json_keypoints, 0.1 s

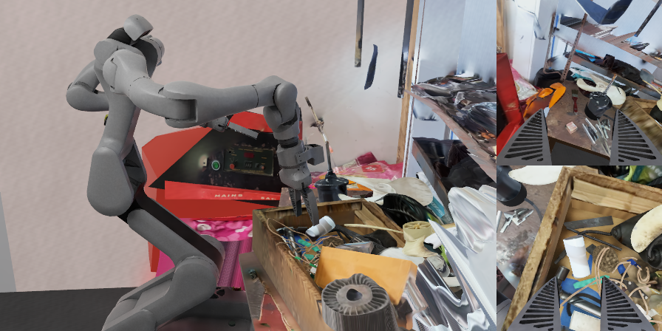R 558 -241 146, 23 10 -97, 58 -81 6, 76. L 357 246 241, 93 -3 -36, 10 -94 32, 119. Camera 548 -1765 858, -10 93 -34, 99 11 0
{"right": {"points": [530.3, -252.6, 262.3, 529.8, -202.1, 143.4, 585.8, -279.8, 148.8]}, "left": {"points": [245.3, 248.8, 284.0, 364.2, 180.3, 263.8, 350.7, 310.8, 218.7]}}

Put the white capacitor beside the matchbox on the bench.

{"right": {"points": [531.3, -256.1, 276.6, 526.2, -207.5, 155.0, 581.0, -297.3, 162.6]}}
